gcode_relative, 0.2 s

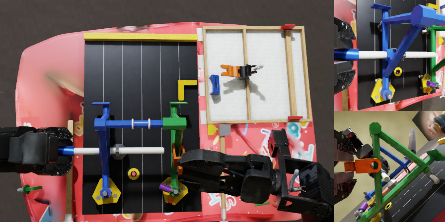R 288 -81 164, 17 97 -18, -66 -2 -75, 18. L 325 156 85, 0 -49 -87, -100 0 0, 21. Camera 301 7 858, 14 -8 -99, -1 -100 8

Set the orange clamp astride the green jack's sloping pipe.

T1 G91 G1 X-0.3 Y0.0 Z-11.5 A0.0 B0.0 C0.0 S2.0
T2 G91 G1 X0.6 Y-4.1 Z0.7 A0.0 B0.0 C0.0 S3.7
